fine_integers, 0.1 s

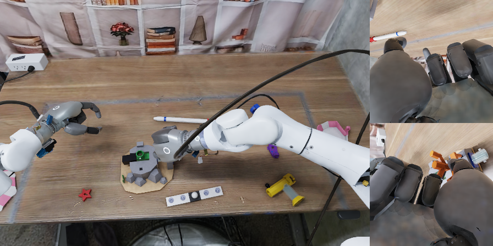R 470 9 125, 70 6 -71, 6 -100 -2, 10, tips -43 -154 229, -43 -172 229, -14 -138 140, 5 -143 133, 21 -150 124. L 564 233 135, 10 -50 -86, 98 19 0, 38, tips -68 144 222, -67 192 221, -32 150 130, -10 154 129, 2 168 110. Camera 34 -9 875, 57 -4 -82, -7 -100 0
46950,893,12542,-28633,-750,-11811,1015,-4286,-15402,22932,-4279,-17163,22920,-1410,-13793,13970,501,-14314,13298,2051,-14978,12358,56430,23302,13485,17176,20753,-4605,3828,-6810,14419,22177,-6714,19162,22146,-3218,14965,13008,-956,15377,12854,249,16777,11044

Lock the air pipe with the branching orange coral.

47046,981,12645,-28601,-782,-11870,83,-4285,-15403,22932,-4278,-17158,22918,-1410,-13792,13971,503,-14311,13302,2051,-14978,12358,56431,23301,13492,17177,20753,-4603,4054,-6778,14481,22163,-6681,19086,22132,-3221,14970,12999,-956,15377,12854,249,16777,11043
